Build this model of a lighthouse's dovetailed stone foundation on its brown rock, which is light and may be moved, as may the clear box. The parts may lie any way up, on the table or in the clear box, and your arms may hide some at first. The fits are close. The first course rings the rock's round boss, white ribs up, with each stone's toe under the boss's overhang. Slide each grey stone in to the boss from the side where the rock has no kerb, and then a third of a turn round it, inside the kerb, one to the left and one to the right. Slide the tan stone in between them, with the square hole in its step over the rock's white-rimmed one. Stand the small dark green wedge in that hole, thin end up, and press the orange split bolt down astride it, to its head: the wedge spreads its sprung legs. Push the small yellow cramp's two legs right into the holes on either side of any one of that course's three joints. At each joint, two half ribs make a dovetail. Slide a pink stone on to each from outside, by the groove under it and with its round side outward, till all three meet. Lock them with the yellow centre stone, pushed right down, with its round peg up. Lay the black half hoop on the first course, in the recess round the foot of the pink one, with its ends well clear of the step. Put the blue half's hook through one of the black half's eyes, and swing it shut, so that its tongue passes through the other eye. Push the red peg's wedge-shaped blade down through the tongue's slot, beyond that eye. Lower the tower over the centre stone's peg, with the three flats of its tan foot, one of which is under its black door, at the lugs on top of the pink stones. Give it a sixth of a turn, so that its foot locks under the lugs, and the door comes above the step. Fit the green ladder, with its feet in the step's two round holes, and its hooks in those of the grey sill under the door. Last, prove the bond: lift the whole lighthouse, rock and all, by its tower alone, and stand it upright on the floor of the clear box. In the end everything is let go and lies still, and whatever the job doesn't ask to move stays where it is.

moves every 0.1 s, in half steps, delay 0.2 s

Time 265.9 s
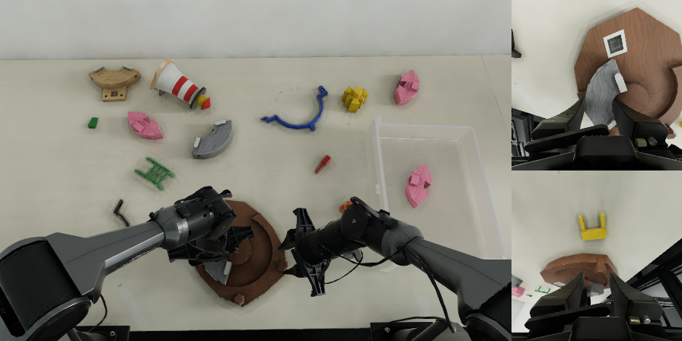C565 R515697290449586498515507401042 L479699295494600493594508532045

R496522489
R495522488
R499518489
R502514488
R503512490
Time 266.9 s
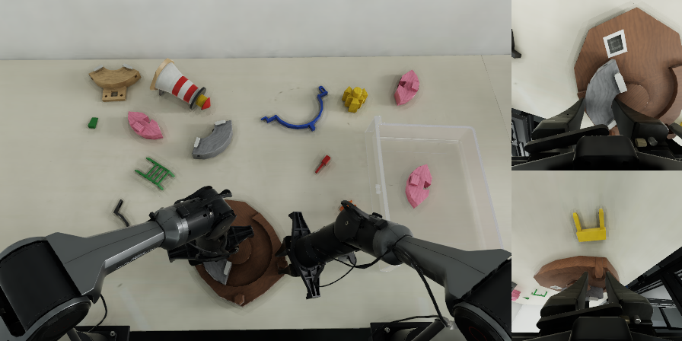C565 R514700289449586497516506401023 L479699296494600493594508533045

R501506498498500499488
R501506496498500499488
R501504496
R503506497
R501506496
R501504496
R501504496
R501506496
R501506496
R501506496
R501504496
R501504496
R501506496
R501506496
R501506496
R501504496 L498500499500500500514
R501504496 L498500499500500500510
R501506496 L500502500500500500505
R501504496
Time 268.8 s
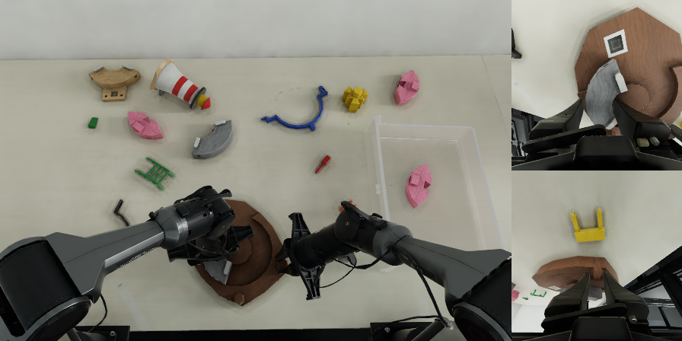C565 R514700289449586497516506401023 L480699296495600493594507533055

R501504496 L495500496
R501504496 L497498497
R501506496 L496500502504506495500
R501504496 L496502507509510489500
R501504496 L499502510513514485500
R501504496 L503498515517516480500
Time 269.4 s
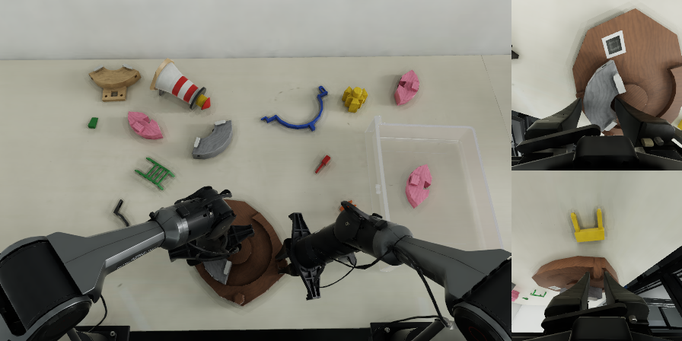C565 R514700289449586497516506401023 L479700296496600494595506532054

R501504496 L502494513515512486500
R501504496 L502494510509506492500
R501504496 L500492506504504495480
R501506496 L500492503503502497480
R501504496 L503492503503502497488
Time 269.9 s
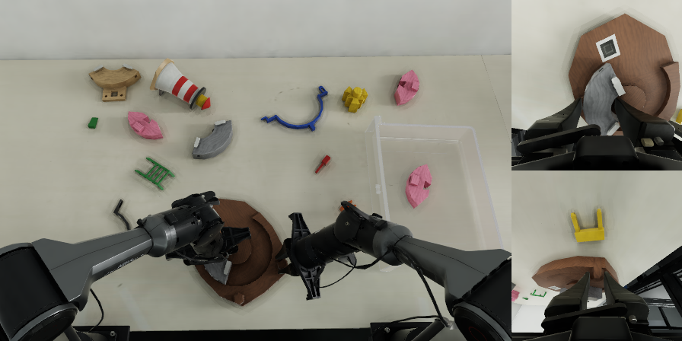C565 R514700289449586497516506401023 L479701297502600500596498526047

R501504496 L502492504503502497488
R503504497 L503492503503500497488
R503504497 L503494503
R503504497 L503494503
R503504497 L503494503
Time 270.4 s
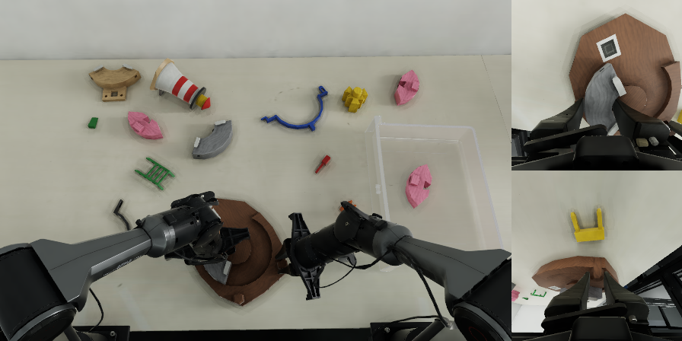C565 R514700289448586497516506401023 L479701297503600500597497526047

R503504497 L503494503
R503504497 L503494503
R503504497 L503496503
R503504497 L503496503
R503504497 L505496504
L503496503
L503496503
L503496503
R501502498 L503496503
R501502498 L503498503
R501502498 L503498503
R501502498 L503498503
L503498503
L503498503
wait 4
R501502498500502500490 L506500502
R501502498500504500490 L507500501
R504502498500506500490 L509500502501498498490
R503500500500508500490 L509500505
R503500500500510500490 L510500506500492500490
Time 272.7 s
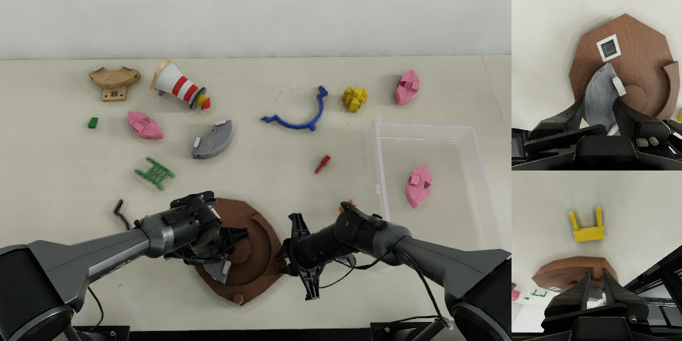C565 R514700289448585497515506401023 L479700297502600501597497525047

R502500501500512500490 L511502509498490499490
R502500501498516499490 L512502510500486497490
R502500501498516499490 L515504510500484497490
R502500501498518499490 L515504510500482497490
R502500501498518499490 L515506510500482497490
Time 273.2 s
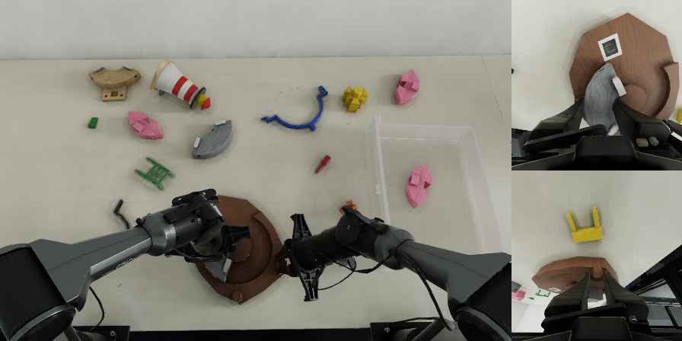C565 R514700289448585501509506401023 L480700298502600501597498525047

R502500501498520499490 L517506511500480497490
R502500501497520500490 L517506511498478496490
R502500501499522502490 L517506511498478496490
R502500501500520500490 L517506511498478496490
R500500503500520500490 L517506511498476496490
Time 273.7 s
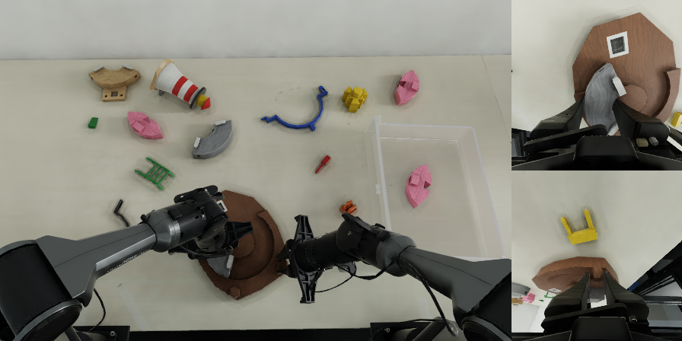C565 R514700289448586506499506400023 L481699300501600502596498528047

R499502502498520499490 L517506511498476496490
R499502502498520499490 L517506511498476496490
R497502503497520500490 L517506511498476496490
R499502502499520502490 L517506511498476496490
R499502502500518500490 L517506511498478496490
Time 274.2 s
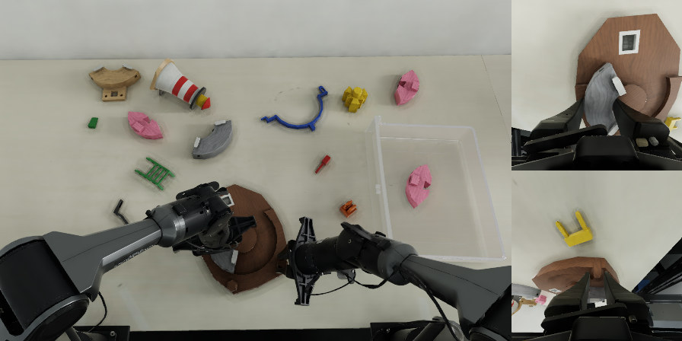C565 R514700289450586512486506401023 L482699302501600502594498534047

R499500502500518500490 L515508513498478496490
R497500503498518499490 L515508513498478496490
R497502503497518500490 L515506513498476496490
R495502503497518500490 L514506512498474496490
R496502502500516500490 L514508512498476496490
